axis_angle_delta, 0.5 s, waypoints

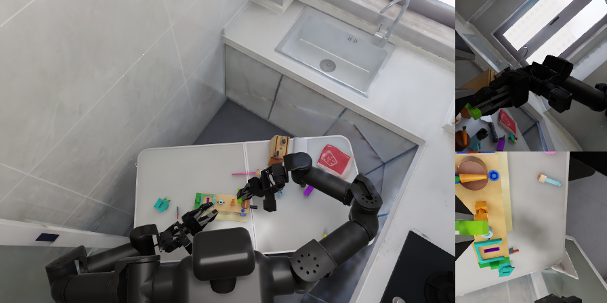R 292 -94 236, -20 69 -70, 26 72 64, 16. L 235 34 314, 53 -85 -2, -65 -39 -66, 32. Camera 76 -20 1373, 35 -2 -93, -8 -100 0

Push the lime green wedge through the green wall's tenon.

right position: 0.9 4.5 3.7; rotation: 0.75 0.39 -0.53 10.8; gripper: 0.0
left position: -0.2 -0.4 0.6; rotation: 0.68 0.09 0.73 10.3; gripper: 3.2
